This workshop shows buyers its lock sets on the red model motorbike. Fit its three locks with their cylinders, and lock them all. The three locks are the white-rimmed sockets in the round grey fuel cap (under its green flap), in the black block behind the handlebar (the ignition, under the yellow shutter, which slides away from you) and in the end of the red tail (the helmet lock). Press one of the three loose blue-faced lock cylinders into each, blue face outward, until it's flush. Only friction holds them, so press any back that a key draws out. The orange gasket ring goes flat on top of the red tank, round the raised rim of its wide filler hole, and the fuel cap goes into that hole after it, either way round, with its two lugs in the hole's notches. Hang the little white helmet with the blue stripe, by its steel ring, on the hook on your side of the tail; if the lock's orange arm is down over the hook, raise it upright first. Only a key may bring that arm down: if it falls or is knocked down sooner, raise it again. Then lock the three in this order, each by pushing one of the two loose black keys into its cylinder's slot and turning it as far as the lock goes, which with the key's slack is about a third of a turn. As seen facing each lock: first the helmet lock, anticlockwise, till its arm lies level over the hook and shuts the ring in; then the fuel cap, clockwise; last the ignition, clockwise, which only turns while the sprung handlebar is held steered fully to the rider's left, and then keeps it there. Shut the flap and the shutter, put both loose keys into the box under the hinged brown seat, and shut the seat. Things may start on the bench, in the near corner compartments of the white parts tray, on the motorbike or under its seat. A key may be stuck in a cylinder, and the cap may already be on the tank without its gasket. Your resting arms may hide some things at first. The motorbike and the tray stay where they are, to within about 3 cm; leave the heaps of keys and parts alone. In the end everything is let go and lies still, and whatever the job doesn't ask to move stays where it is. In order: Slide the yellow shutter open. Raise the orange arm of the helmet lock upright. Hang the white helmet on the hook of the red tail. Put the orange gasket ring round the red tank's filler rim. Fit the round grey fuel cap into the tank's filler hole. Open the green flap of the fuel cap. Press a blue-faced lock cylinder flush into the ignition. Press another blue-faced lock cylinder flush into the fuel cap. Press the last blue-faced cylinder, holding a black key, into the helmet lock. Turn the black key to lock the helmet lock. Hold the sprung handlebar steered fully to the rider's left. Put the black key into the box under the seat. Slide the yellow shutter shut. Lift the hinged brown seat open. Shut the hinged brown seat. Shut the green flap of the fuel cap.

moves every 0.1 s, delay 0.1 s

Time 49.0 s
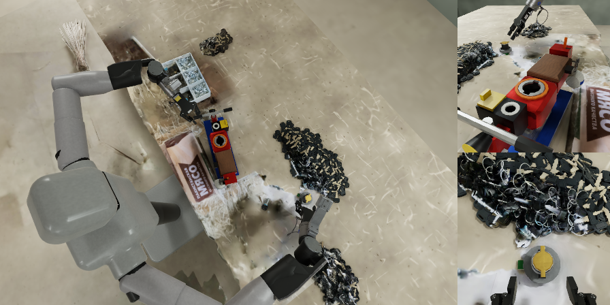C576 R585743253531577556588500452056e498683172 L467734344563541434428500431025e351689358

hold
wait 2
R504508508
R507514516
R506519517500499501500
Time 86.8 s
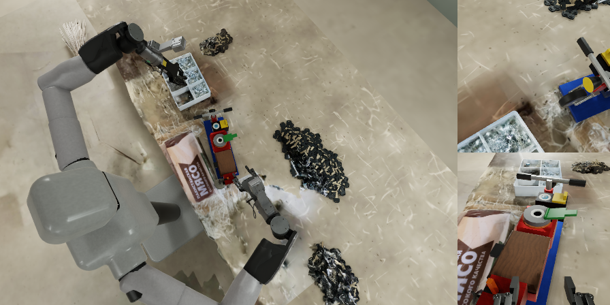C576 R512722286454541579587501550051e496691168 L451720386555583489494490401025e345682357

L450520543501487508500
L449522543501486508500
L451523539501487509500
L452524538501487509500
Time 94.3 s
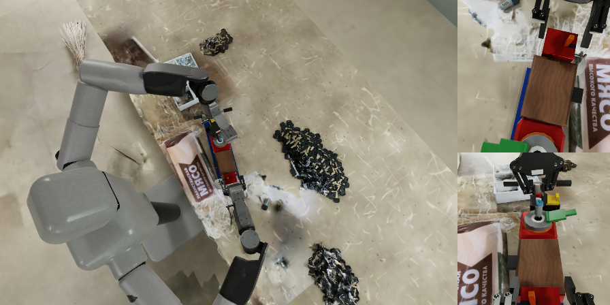C576 R502719282477541588597501525052e484688150 L492720320515594470413498451014e400653347

hold
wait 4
L500499499506500501490
L500499498512500502490
L500499496514501502490
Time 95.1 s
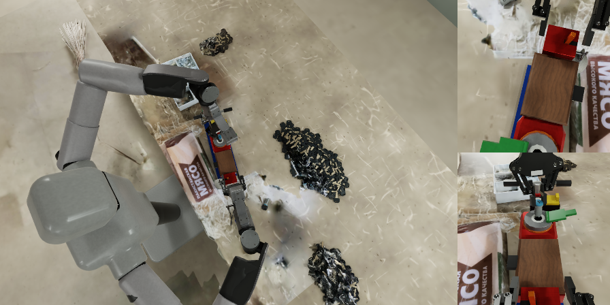C576 R502719282477541588597501525052e484688150 L491720320514596475413500450014e401652345

L499499497513501502490
L499502498508500501490e504484486
L500504498e502488490
L499505502
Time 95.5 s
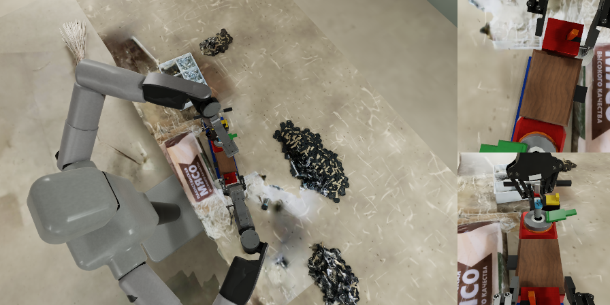C576 R502719282477541588597501525052e484688150 L491720318512599488413505451014e403646340

L499504501
L500503499
L500504497
L500504497e502494495
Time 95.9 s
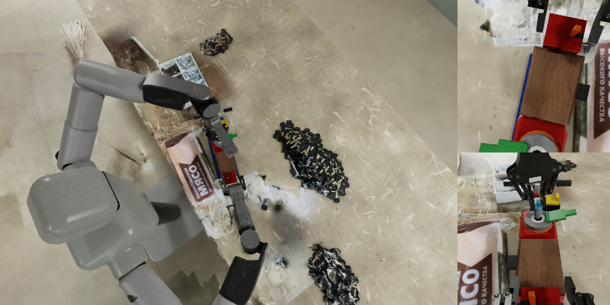C576 R502719282477541588597501525052e484688150 L491721319513599490413506451014e403645340

L500503496498500501490e501494494
L499502500495501499490
L499501501491501498490
L498502503489500498490
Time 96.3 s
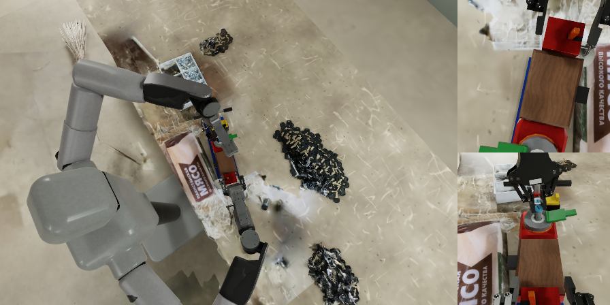C576 R502719282477541588597501525052e484688150 L492722318514598485413505451014e402645340

L498502502488499497490
L499502501493499498490
L499503501497500500490e498499500
L499503500497501500490e500498498
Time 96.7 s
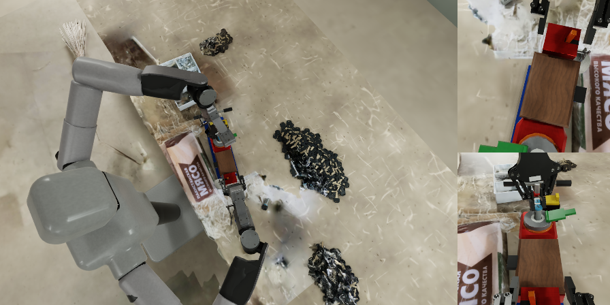C576 R502719282477541588597501525052e484688150 L491722319517595473413501450014e399648344

L499502501
hold
hold
hold
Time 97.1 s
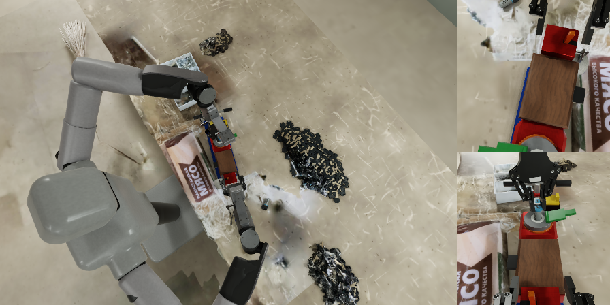C576 R502719282477541588597501525052e484688150 L491723319517594471413501451014e399648344

L500503500
L500504500
L500504500500500500514
L500502500500500500510
L500501500500500500508
hold
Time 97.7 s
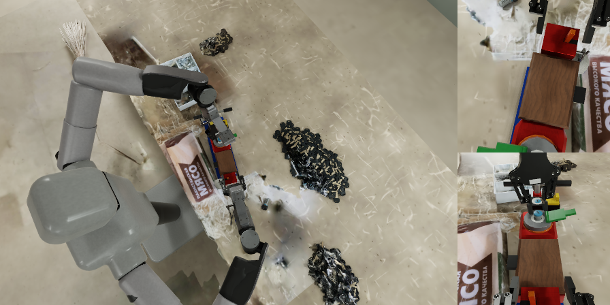C576 R502719282477541588597501525052e484688150 L491724319517594471413500451023e399648344

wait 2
L500496499
L501491499
L504491497
L507494494
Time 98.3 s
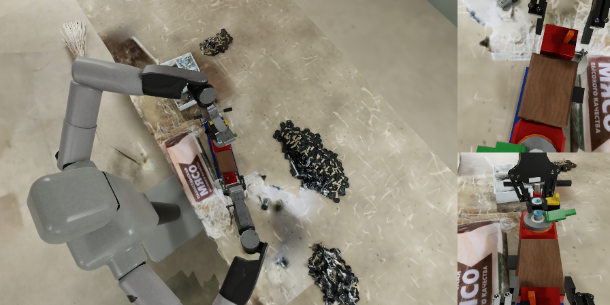C576 R502719282477541588597501525052e484688150 L491722319517594471413500451023e399648344

L504497495501500500476
L502498498500500500476
L501499500500500500488
hold
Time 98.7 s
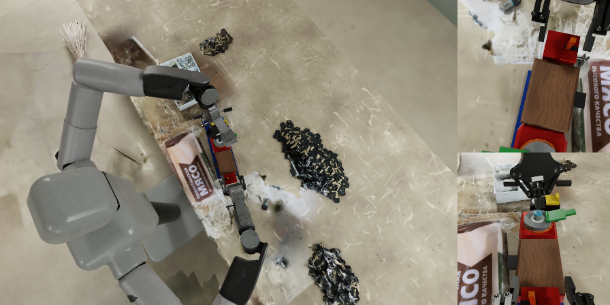C576 R502719282477541588597501525052e484688150 L492721318517594471413500451000e400647343

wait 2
L500504499
L500509499
L500512499
L499511500
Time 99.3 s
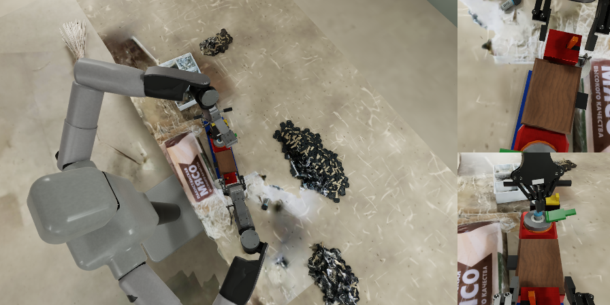C576 R502719282477541588597501525052e484688150 L493723318517594471413500451000e401648343

L499509500
L499509500
L500511500
L499512501
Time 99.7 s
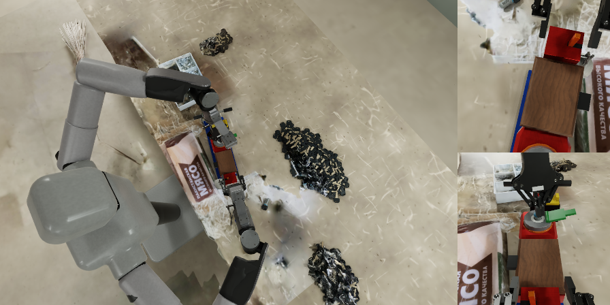C576 R502719282477541588597501525052e484688150 L493726317517594471413501451000e401649344

L498512501
L498511501
L498508501
L499506501
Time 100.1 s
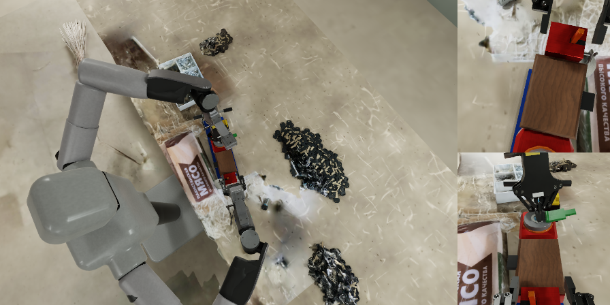C576 R502719282477541588597501525052e484688150 L493729317517594471413501451000e401650344

L498500501
L498494501
L499492501
L500488502
L499486503
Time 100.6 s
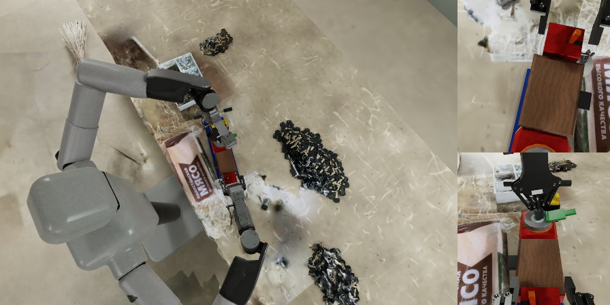C576 R502719282477541588597501525052e484688150 L492727318516594471413500451000e401649344

L499484504
L499484505
L500489504
L500489504
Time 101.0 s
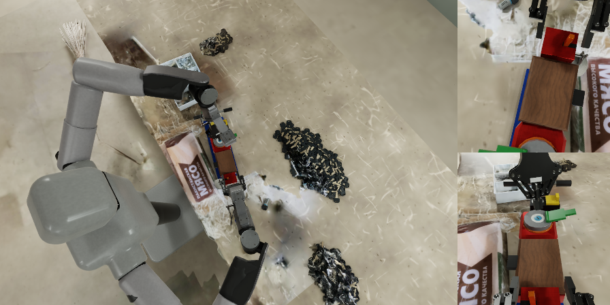C576 R502719282477541588597501525052e484688150 L492721319516594471413500451000e399647343

L498487504
L499488503
L500494502
L500498501e499495497
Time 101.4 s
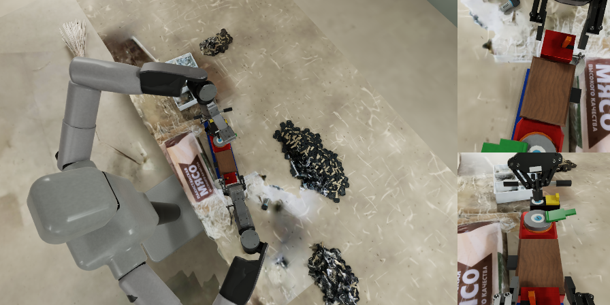C576 R502719282477541588597501525052e484688150 L491718319516594471413500451000e399646343

Le500495497
L501499502
hold
hold
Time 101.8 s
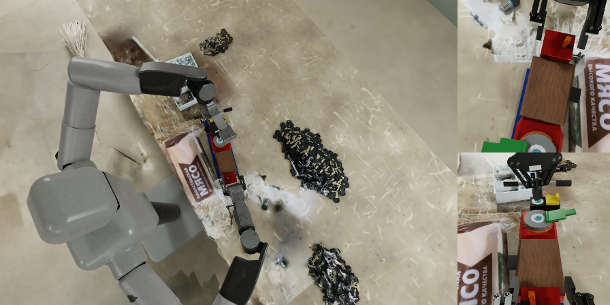C576 R502719282477541588597501525052e484688150 L491718320516594471413500451000e399645342

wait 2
R506493495498503500478
R511487491496506501478
R519478486495510500486
R523476482493512500500
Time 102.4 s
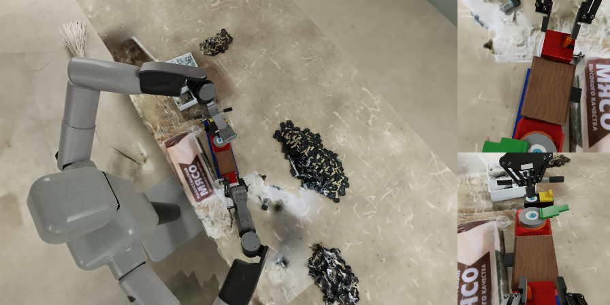C576 R505717279481545587598504519032e483687148 L491718320516594471413500451000e399645342

R525485480493513499500
R525496480493513499500
R528516476491515500500
R532529473490518500500
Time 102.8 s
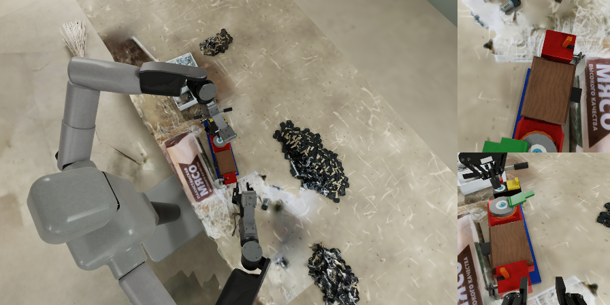C576 R515714270498555584600505499031e479686144 L491718320517594471413500451000e399645342

R530544472489518502500
R529552472489517502500
R527552473489516502500
R526549474489516502500
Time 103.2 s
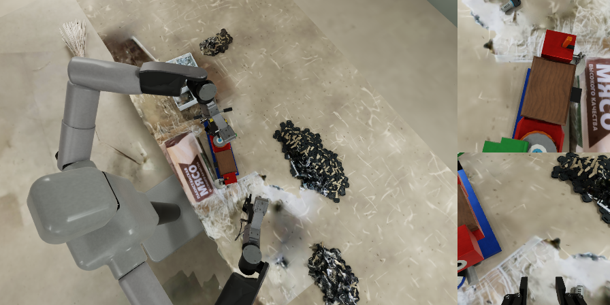C576 R529731259518567572596504472031e476686142 L491718320517594471413500451000e399645342

R523539478491514502500
R518531482493511502500
R513521488495507501500
R509516491496505501500
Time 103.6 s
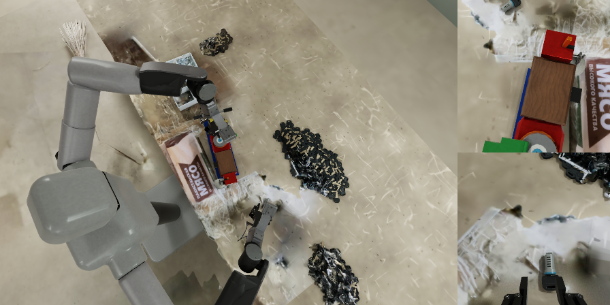C576 R538746250530575560589501454031e477686142 L491718320517594471413500451000e399645342

R504508496498503501500
R501503499
hold
hold
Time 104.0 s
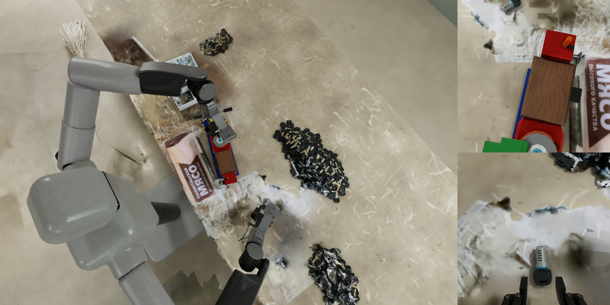C576 R540749248531576557587501451031e478687144 L491718320517594471413500451000e399645342

R502505505497498501500
R505509510494497503500
R508511515493496504500
R510511518492495503500
R508511514495496502500
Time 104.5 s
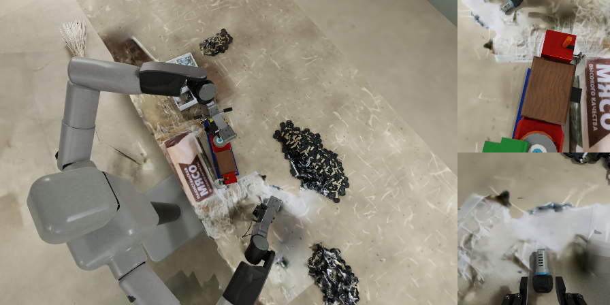C576 R542753251525583550589501455031e484688149 L491718320517594471413500451000e399645342

R504511511
R503512505
R501513504
R501508502499500500469
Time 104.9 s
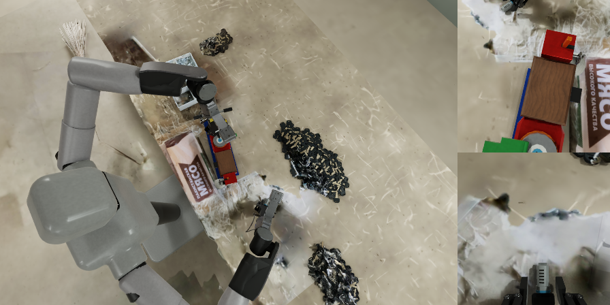C576 R543758255522584549590501457031e488690154 L491718320517594471413500451000e399645342

R500503501499500500469
R500500500500500500482
R500500500500500500483
R500500500500500500484
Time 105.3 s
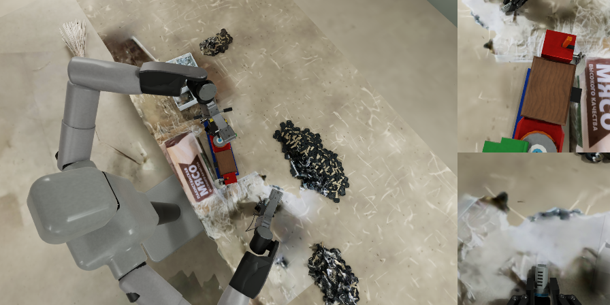C576 R543759255523585548590501457017e489690155 L491718320517594471413500451000e399645342

R500500500500500500484
R500493500
R500485500499500501490
R501477501497500501490
R502472502496500501490
R502475504
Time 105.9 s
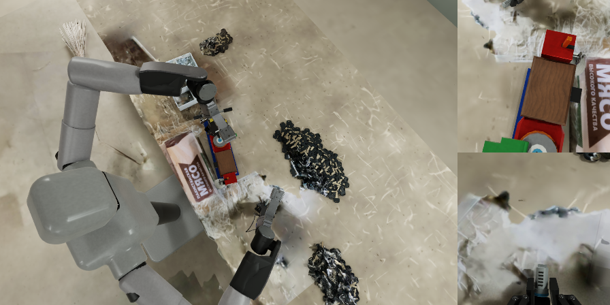C576 R543754254520587544590501457016e489689156 L491718320517594471413500451000e399645342

R503480504499500500490
R502490502
R502495503
R501498501
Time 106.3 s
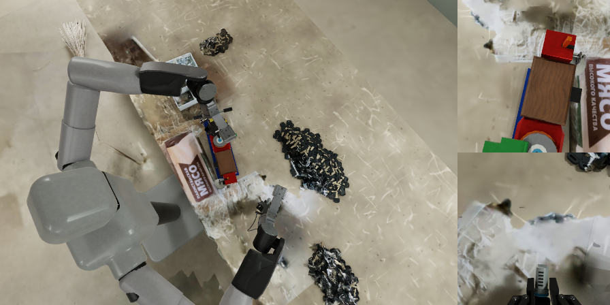C576 R543749255520588542590501456016e491688158 L491718320517594471413500451000e399645342

R500498501
R500498501
R500498501
R501498501
R501498501
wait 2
R492495502500495500490
R483492503501490500490
R469487505502484499490
R460483505502479499490
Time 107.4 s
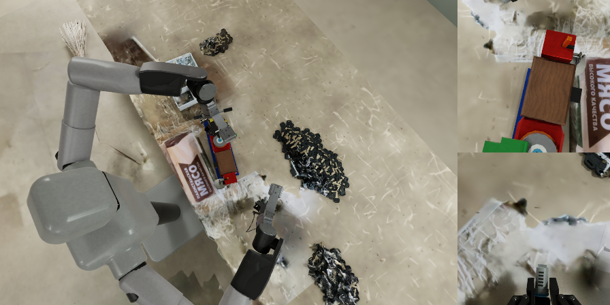C576 R538746257515588545594501467016e490687157 L491718320517594471413500451000e399645342

R452479507503475499490
R449477507503473499490
R451479507503475499490
R456480507503477499490
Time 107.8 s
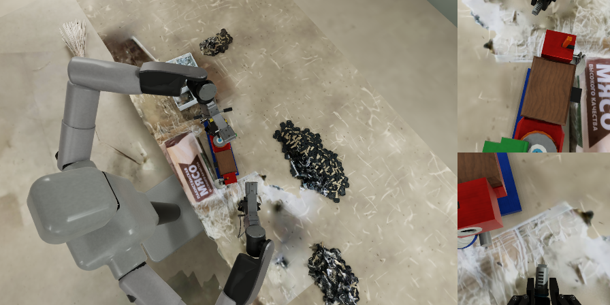C576 R518738260498586551600501503016e488685153 L491718320517594471413500451000e399645342

R466485508502482499490
R474489510501487500490
R484495513501493500490
R491498516
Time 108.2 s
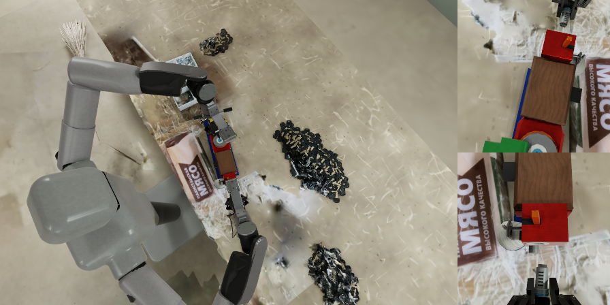C576 R505733263486585551597500525016e488683154 L491718320517594471413500451000e399645342

R495500510
R497501503
hold
hold
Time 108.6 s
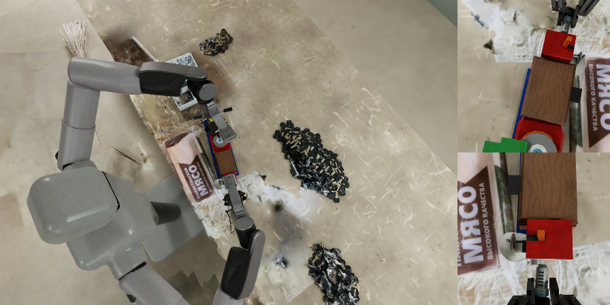C576 R504732267486585551596500527016e490683157 L491718320517594471413500451000e399645342

R500501500500493500490
R500500500501487501490
R501499501502487501490
R502499502502488500490
R501500505501493500490
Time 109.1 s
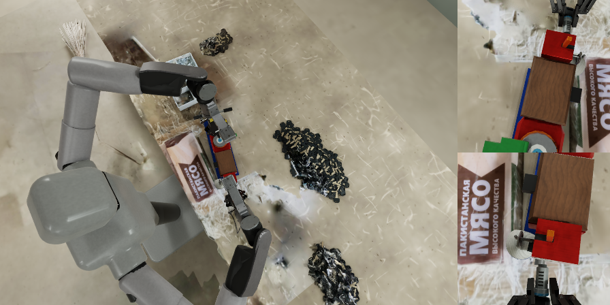C576 R503732267477584550590500543016e491683159 L491718320517594471413500451000e399645342

R500500507
R499500506
R500500505
R501500504
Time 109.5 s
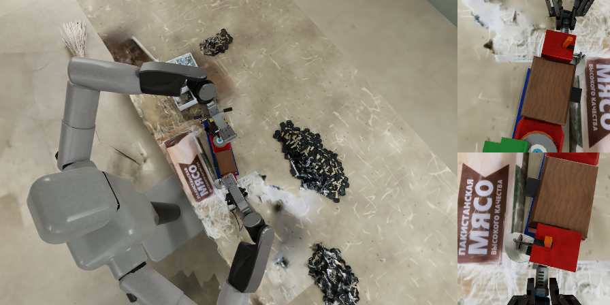C576 R504732269475583549589499546016e493682161 L491718320517594471413500451000e399645342

R502500503
R501500502499505500490
R500500501499510499490
R499500500499511498490
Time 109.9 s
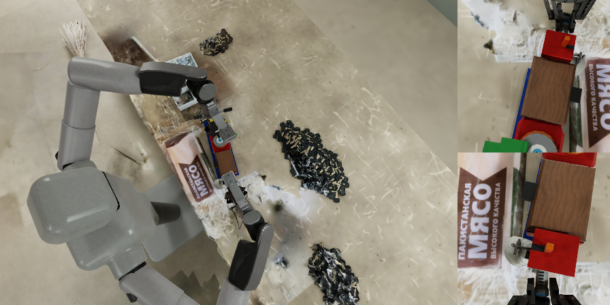C576 R503732270477584549591501542016e493682162 L491718320517594471413500451000e399645342

R499500499499511499490
R498500501499507500490
R498500502499504500490
hold
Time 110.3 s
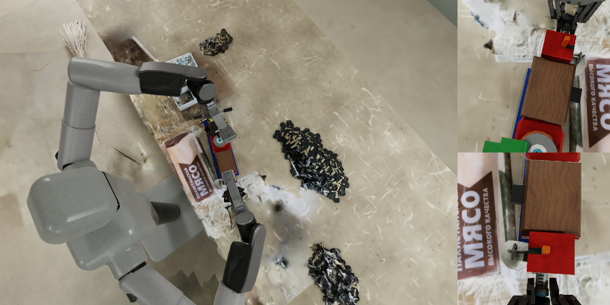C576 R503732270484585551595500530016e492683160 L491718320517594471413500451000e399645342

hold
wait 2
R500500501
R499500502
R499500502500500500527
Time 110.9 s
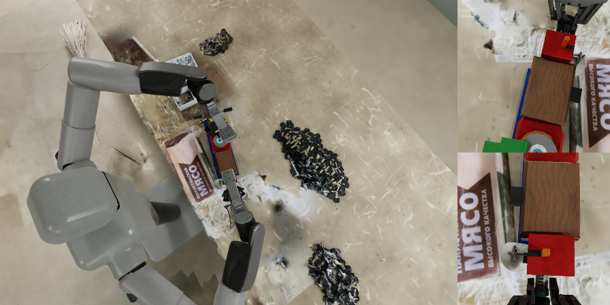C576 R502732271485585551596500529016e492683160 L491718320517594471413500451000e399645342

R500500501500500500527
R500500500500500500522
R500500500500500500505
hold
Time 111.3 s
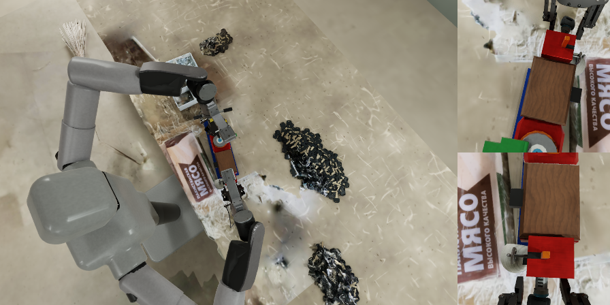C576 R502732271485585551596500529041e492683160 L491718320517594471413500451000e399645342

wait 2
R502500492
R504500483500500502500
R505500485501503511500
R505499491502506518500
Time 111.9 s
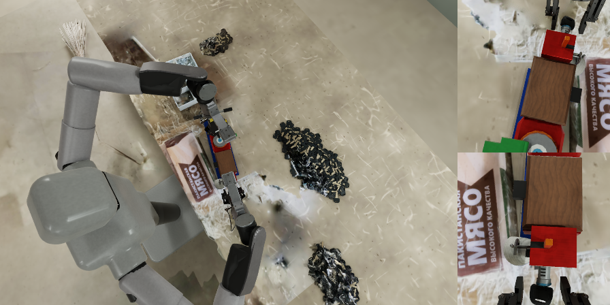C576 R503731268481584551596504529041e491683158 L491718320517594471413500451000e399645342

R505501495503508521500
R504502496503508522500
R504503496502508523500
R504503497502508523500
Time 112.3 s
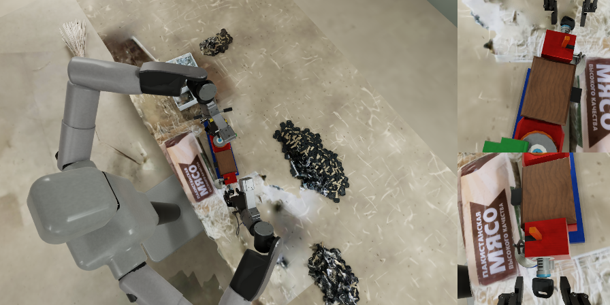C576 R503731266462573557593532521041e491685157 L491718320517594471413500451000e399645342

R502504498502508523500
R502504498502508523500
R501505498502507523500
R501506498502507523500
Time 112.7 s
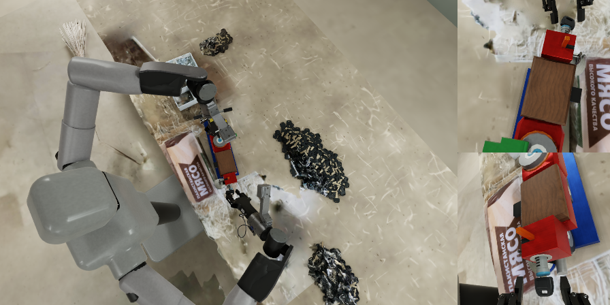C576 R504730266447554565579560513041e491688158 L491718320517594471413500451000e399645342

R500506499502507524500
R499506499502507524500
R498506499501507523500
R498506499501507523500
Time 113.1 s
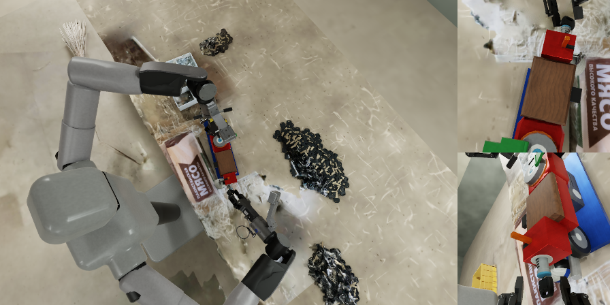C576 R503731266439531573555583510041e492691159 L491718320517594471413500451000e399645342

R498505499501506518500
R499506499501504514500
R500503499500502507500
R500504499
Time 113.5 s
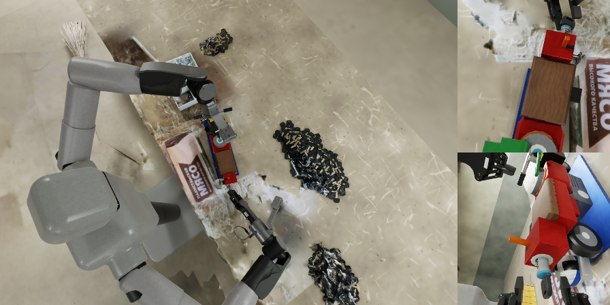C576 R503732266439515578535593509041e491694160 L491718320517594471413500451000e399645342

hold
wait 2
R498500500
R497499500
R498500499500500500460
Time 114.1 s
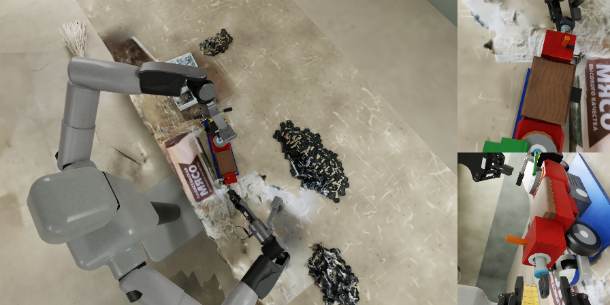C576 R502732266439515578534594508041e491694160 L491718320517594471413500451000e399645342

R500500499500500500460
R500500499500500500472
R500500499500500500491
R500500500500500500494
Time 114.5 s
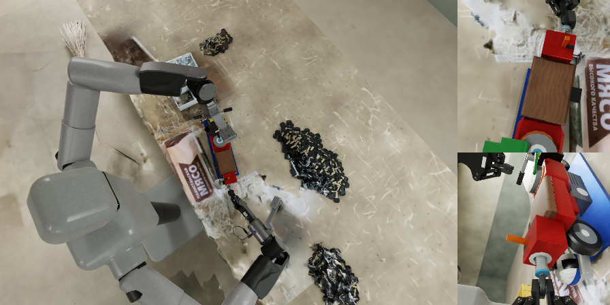C576 R502732266439515578534594508007e491694159 L491718320517594471413500451000e399645342

R500500500500500500494
R500500499500500500494
R499500503
R498500507
R497499509
R497499509
